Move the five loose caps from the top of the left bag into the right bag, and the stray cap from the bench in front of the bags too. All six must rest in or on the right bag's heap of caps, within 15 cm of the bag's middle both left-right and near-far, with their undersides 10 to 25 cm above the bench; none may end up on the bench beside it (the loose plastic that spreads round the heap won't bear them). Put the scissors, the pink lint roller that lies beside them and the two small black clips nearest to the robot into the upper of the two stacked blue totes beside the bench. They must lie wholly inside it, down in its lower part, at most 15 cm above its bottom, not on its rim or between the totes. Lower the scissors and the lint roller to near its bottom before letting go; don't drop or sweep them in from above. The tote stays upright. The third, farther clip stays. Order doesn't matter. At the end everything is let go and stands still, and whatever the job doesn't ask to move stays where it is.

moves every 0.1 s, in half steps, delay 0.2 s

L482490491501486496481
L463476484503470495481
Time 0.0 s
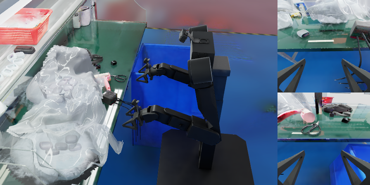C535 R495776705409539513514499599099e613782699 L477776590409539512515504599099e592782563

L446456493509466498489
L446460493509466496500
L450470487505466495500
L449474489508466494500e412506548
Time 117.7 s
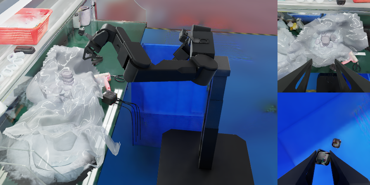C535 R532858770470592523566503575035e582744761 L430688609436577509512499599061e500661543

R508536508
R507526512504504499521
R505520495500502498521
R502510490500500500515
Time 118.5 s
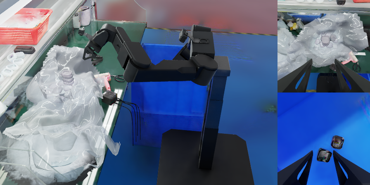C535 R534865771471592525567501574055e580751756 L430688609436577509512499599061e500661543

R503468495
R504428501
R497398497
R504396501
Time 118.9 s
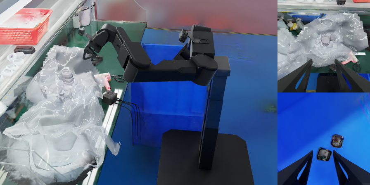C535 R534861770472592526567500574055e581747759 L430688609436577509512499599061e500661543

R507426487
R505450481494498500500
R508478485
R511492490
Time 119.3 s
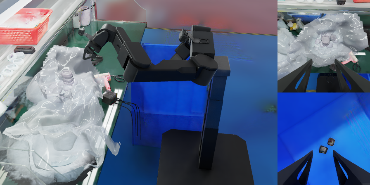C535 R533846772471592527567500574055e586736766 L430688609436577509512499599061e500661543

R516498502
R517498504
R516498504
R513498505
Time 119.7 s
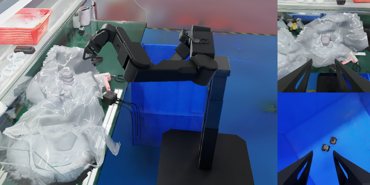C535 R533844770470592525566502575055e586735766 L430688609436577509512499599061e500661543

R509498504
R504498501
hold
hold
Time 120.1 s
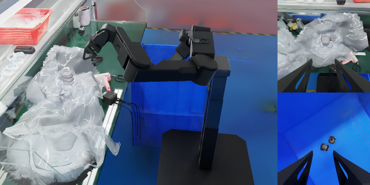C535 R534844770471592525567501574055e587734767 L430688609436577509512499599061e500661543

hold
hold
R499454498499494498518
R495408495497490495518
R484376496499486498510
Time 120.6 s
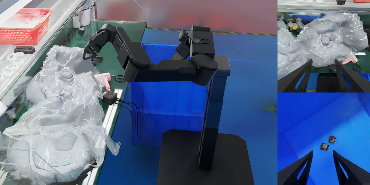C535 R535842769473593524567501575062e587730768 L430688609436577509512499599061e500661543

R476374488496484499500
R472382470492484500500
R463376474494486500500
R455374474496486501500
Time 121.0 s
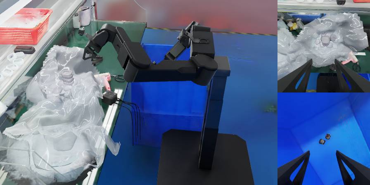C535 R537823770477595520561498579072e589715773 L430688609436577509512499599061e500661543

R449378466495486503500
R440386454495486503500
R435392446497486503500
R421400439497486505500
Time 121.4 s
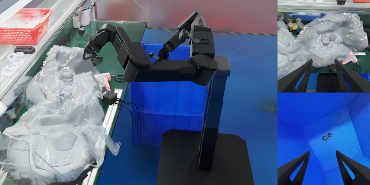C535 R533801765481597515555498583072e591701775 L430688609436577509512499599061e500661543

R420408432495488503500
R408420423494488507500
R405430410494488507500
R409432413495488505500
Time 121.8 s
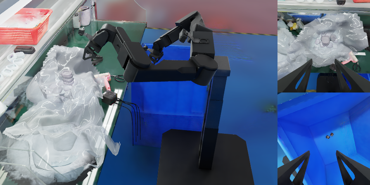C535 R520780754483598512549497587072e587701775 L430688609436577509512499599061e500661543

R411436411493488502500
R413434418496490501500
R413434420498488501500
R412434424498488501500
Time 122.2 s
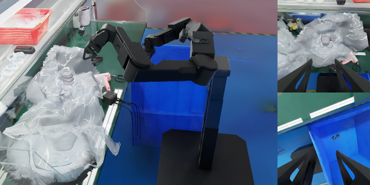C535 R508770741485598509545499589072e575708773 L430688609436577509512499599061e500661543

R413432426498492501500e384454469
R418442440500496502500e397444468
R430448451
R437460457502498500500
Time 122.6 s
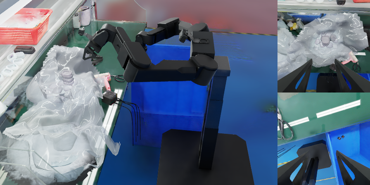C535 R492756724487599504538501592072e553705768 L430688609436577509512499599061e500661543

R458476471
R449470466501500502500e446458470
R446474460500502500500e438452461
R430462449500500500500
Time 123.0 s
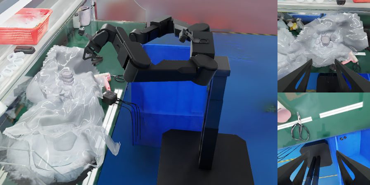C535 R486753717489599503538501593072e542700763 L430688609436577509512499599061e500661543

R450472462
R453480467500506500500
R450486462501510496500e444464453
R430480441499506498500e428458434
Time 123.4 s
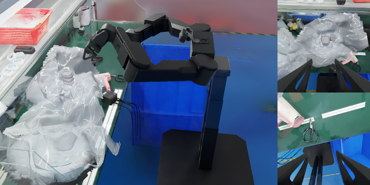C535 R477749710491600502539502592072e531694756 L430688609436577509512499599061e500661543

R444474459
R450484471500508500500
R447492464499514496500
R432492443499514498500
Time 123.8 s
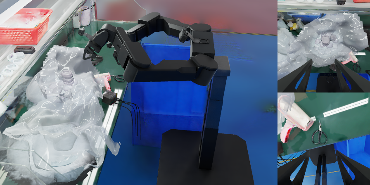C535 R470748701495600501542502591072e521690747 L430688609436577509512499599061e500661543

R452490453e457470444
R453492465499508498500e466466448
R440486475502514499500
R426492450500516500500
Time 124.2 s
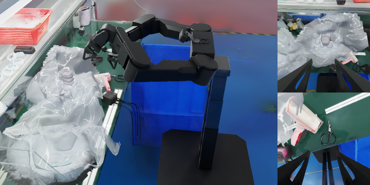C535 R463750692501600497548502587072e513690737 L430688609436577509512499599061e500661543

R452494455500508500500
R459496467500510498500e471478443
R458498477500512498500e475474444
R448490477503510503500
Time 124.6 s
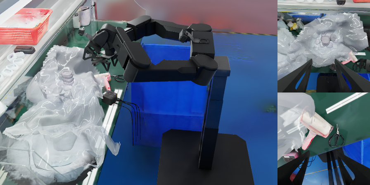C535 R454751684503600496555502584072e507688726 L430688609436577509512499599061e500661543

R455482466501506502500
R465484475500506500500
R470486482501506502500
R477484492501504502500
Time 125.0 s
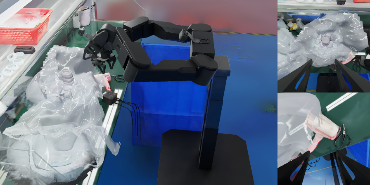C535 R447753679507600495560500580072e503687717 L430688609436577509512499599061e500661543

R482486491501504502500
R480486489
R480486481501502502500e492480467
R480488481
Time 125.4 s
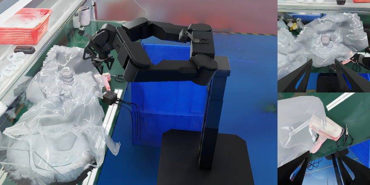C535 R445753678507600494562500578072e502687714 L430688609436577509512499599061e500661543

R476484490503502503500
R479480495503502505500
R482480498505502505500
R486480497503500505500
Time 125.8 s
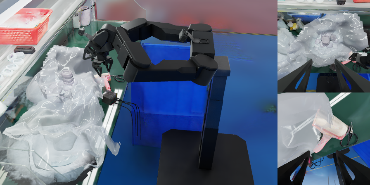C535 R444754675509599492563500577072e500686710 L430688609436577509512499599061e500661543

R486480497503500505500
R488480497503498505500
R488480497503498505500
R490484498
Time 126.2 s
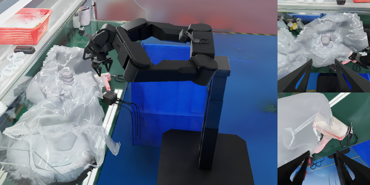C535 R444754675509599492564500577072e500686709 L430688609436577509512499599061e500661543

R496494499
hold
hold
hold
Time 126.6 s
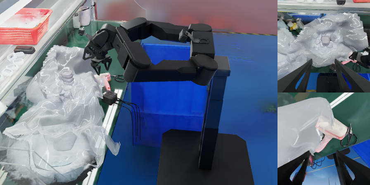C535 R442752675507600493564501577072e500686708 L430688609436577509512499599061e500661543

R506526500502498500495
R513552497500498500495
R516578494
R523600491496498493500
R517574498
R511544499
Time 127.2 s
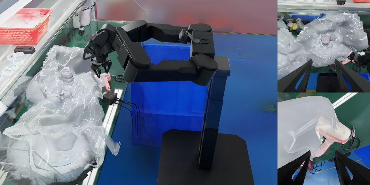C535 R442759674505600495563501578068e500689708 L430688609436577509512499599061e500661543

R502532499
R502524500498502500493
R508524500499502498493
R509516498499500498486
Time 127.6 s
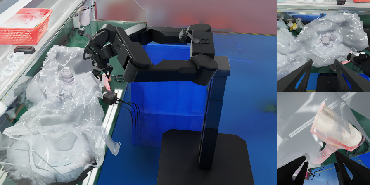C535 R443766674505600495562501578066e499695709 L430688609436577509512499599061e500661543

R507512498499500498486
R506512500499500498486
R506512500499500498486
R506512500499500498486
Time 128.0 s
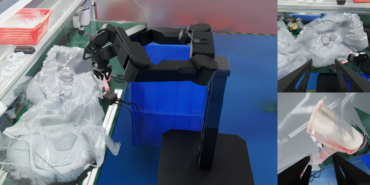C535 R443768674506600495563500578046e499697709 L430688609436577509512499599061e500661543

R506510500499500498486
R504508499500500498486
R504508499500500498486
R504508501500500498486
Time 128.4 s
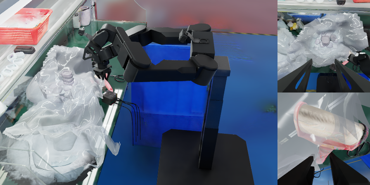C535 R444768674506600494563501578033e500697709 L430688609436577509512499599061e500661543

R504506499499500498493
R504506499498500500493
R514464510500496500493
R528424520502490500490
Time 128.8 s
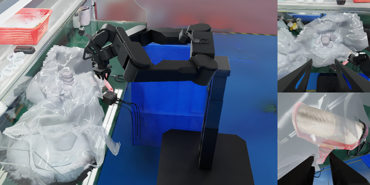C535 R444768674506600494563501578032e500696710 L430688609436577509512499599061e500661543

R542396546504478507490
R546380563506470516486
R542410552503476511493
R532444529502482507493
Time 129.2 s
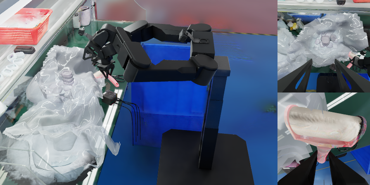C535 R452756681505600496554500584030e503690719 L430688609436577509512499599061e500661543

R514470502503490505493
R503472497503494505490
R493472502
R491472504
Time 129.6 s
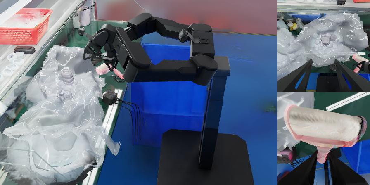C535 R457753684505600498547500588030e508684727 L430688609436577509512499599061e500661543

R491472504
R491472504
R493478502
R498490501
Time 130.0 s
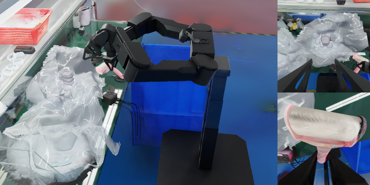C535 R456750685503600498547500588030e508683727 L430688609436577509512499599061e500661543

hold
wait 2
R521502522
R545506540
R560512555
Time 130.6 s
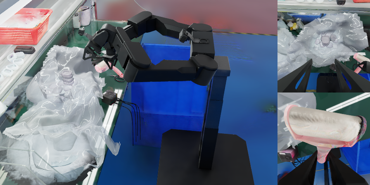C535 R456750685502600499546500589030e509682729 L430688609436577509512499599061e500661543

R545512532
R546514520498498500490
R554516524
R567522538
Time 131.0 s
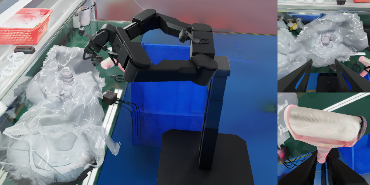C535 R464749695500600501548499588030e517682740 L430688609436577509512499599061e500661543

R549524535
R549522527499498498490
R555520528
R568522540499498498490
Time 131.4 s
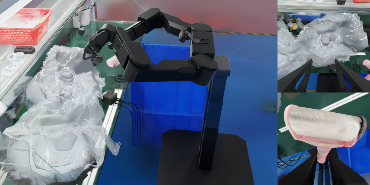C535 R473751703500600500548500588030e524684748 L430688609436577509512499599061e500661543

R549520535
R547520526
R553520528500496500490
R565522543
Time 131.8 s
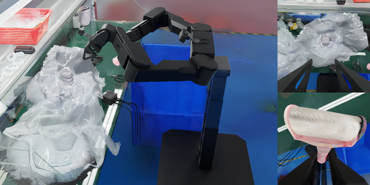C535 R483752711499600501548500588029e534685757 L430688609436577509512499599061e500661543

R551520534
R546518528
R552520532500496500490
R566524550
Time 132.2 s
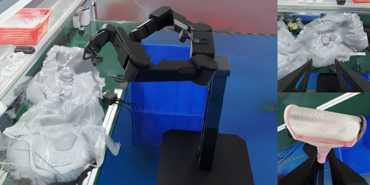C535 R491753717498600500548501588029e543686763 L430688609436577509512499599061e500661543

R552522538
R548520529
R550520531
R566522550502502499490
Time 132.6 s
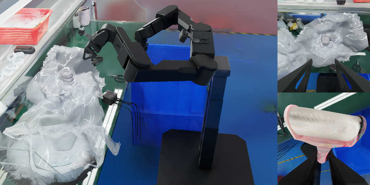C535 R500755725497600500548501588029e554686768 L430688609436577509512499599061e500661543

R549516541
R545514528
R547514533
R566518550500500500490
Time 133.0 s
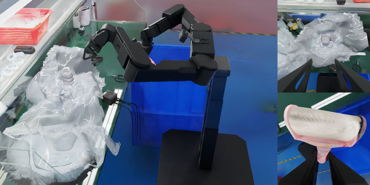C535 R509757733496600501548501588029e566686772 L430688609436577509512499599061e500661543

R550512539
R544510532
R543512534
R561514551502504500490
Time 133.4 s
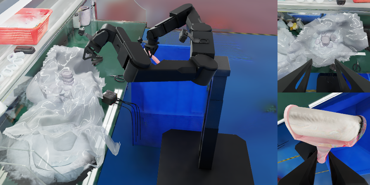C535 R518760741496600501547501588029e580686774 L430688609436577509512499599061e500661543

R548510539502506500490
R542516529
R544524532
R561530551502504499490
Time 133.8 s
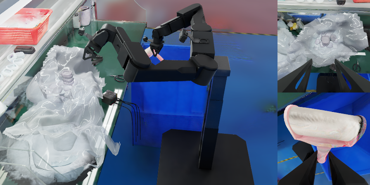C535 R527761748494600502548501588029e594686774 L430688609436577509512499599061e500661543

R552526540503508497490
R545532534501506496490
R542540538
R563550553501508494490
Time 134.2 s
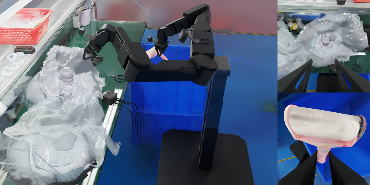C535 R535764754492600502547502588029e604685773 L430688609436577509512499599061e500661543

R553540544503510495490
R543544536503506495490
R540552531501502496490
R552564540501508494490
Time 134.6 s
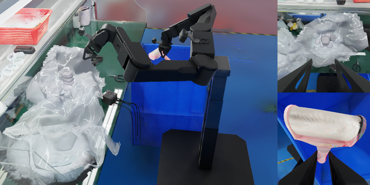C535 R542771761490599502548503588029e611685771 L430688609436577509512499599061e500661543

R547548535501510494490
R542552529501508494490
R535562525501506496490
R546574530500508492490e458494510
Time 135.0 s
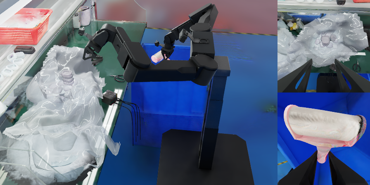C535 R547780767488599504550502586029e611685771 L430688609436577509512499599061e500661543

R536556521500504492490e461492509
R528556520502502492490
R513560522502504500490
R528576521501506496490
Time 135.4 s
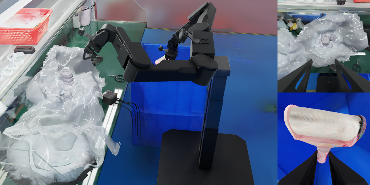C535 R553791771489599505555502584029e605684773 L430688609436577509512499599061e500661543

R535560517502504492490
R532558520502504492490
R528566520
R531578524501504494490
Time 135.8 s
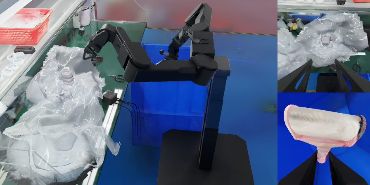C535 R556801773489599505557502582029e599687774 L430688609436577509512499599061e500661543

R534558521502506492490
R535558525504504493490
R530566522503504497490
R538582522502502492490e452560500
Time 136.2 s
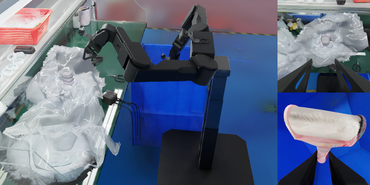C535 R558812776488599505560503580029e589692775 L430688609436577509512499599061e500661543

R533558517502502492490e480548499
R530558522503506497490
R524568527504506499490
R525580523502504499490
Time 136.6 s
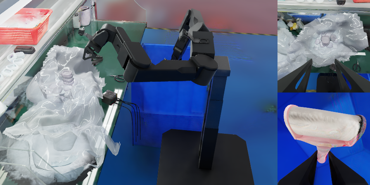C535 R564824780489599506563502577029e581701775 L430688609436577509512499599061e500661543

R528560513
R542558523504504493490
R538562528503506497490e499564487
R545580528503504495490e501582482
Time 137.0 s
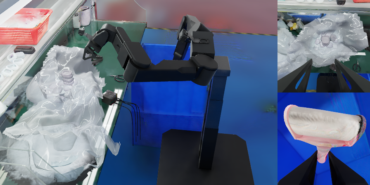C535 R564834781487599506565504576029e577710773 L430688609436577509512499599061e500661543

R530560514
R520556519505504497490
R521562522502506500490
R541580525503506497490e514590469
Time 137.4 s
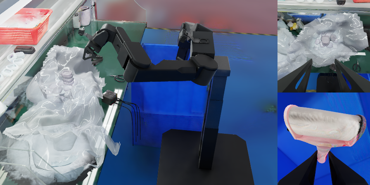C535 R569846785488599507568503574029e577724770 L430688609436577509512499599061e500661543

R539560516503504495490e525568475
R527542517504504499490
R522532520
R519522523507504498524
